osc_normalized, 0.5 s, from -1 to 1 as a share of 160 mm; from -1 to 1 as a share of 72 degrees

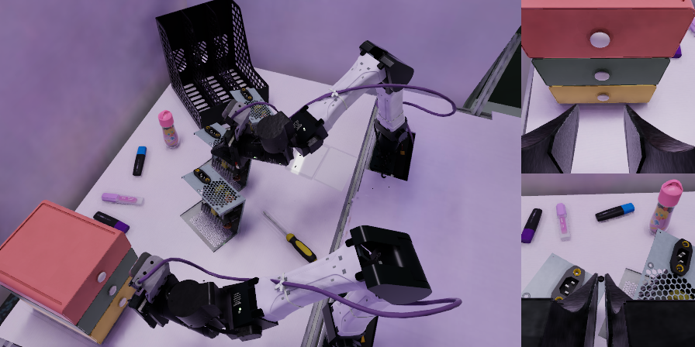R 409 48 214, 99 -2 -15, -2 -100 -1, 5. L 404 421 201, 98 -7 -18, -7 -100 0, 38. Camera 84 595 942, 21 -57 -80, -94 -35 0

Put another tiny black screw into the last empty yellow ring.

[0.119, 0.133, -0.161, 0.063, -0.009, -0.041, 1.00, 0.000, 0.000, 0.000, 0.000, 0.000, 0.000, 0.08]
